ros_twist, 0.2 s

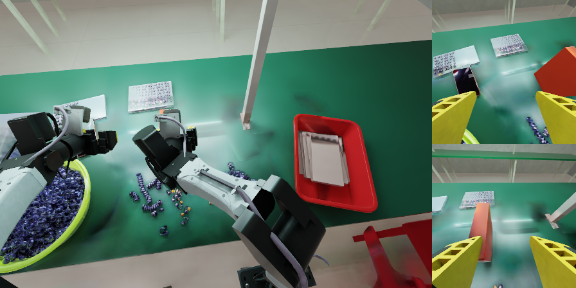R 452 -24 179, 88 -17 -44, -16 -99 5, 72. L 490 221 186, 75 -27 -60, -31 -95 3, 94. Camera 68 -68 705, 50 -11 -86, -21 -98 0

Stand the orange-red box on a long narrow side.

right_twist: {linear: {x: -0.017, y: 0.012, z: -0.002}, angular: {x: 0.00, y: 0.00, z: 0.00}}
right_gripper: {position: 0.072}
left_twist: {linear: {x: 0.000, y: 0.000, z: 0.000}, angular: {x: 0.00, y: 0.00, z: 0.00}}
left_gripper: {position: 0.094}
